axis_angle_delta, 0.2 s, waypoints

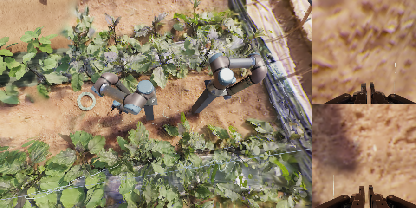R -97 -627 197, 0 -1 -100, -97 25 0, 9. L -167 636 227, 0 3 -100, 90 45 1, 8. Camera 475 -292 2102, -30 4 -95, 14 99 0

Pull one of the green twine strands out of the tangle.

right position: -0.2 0.4 -2.0; rotation: 0.53 -0.05 0.84 0.2; gripper: 0.9
left position: -0.2 -0.9 -5.1; rotation: -0.70 -0.01 -0.71 2.1; gripper: 0.8
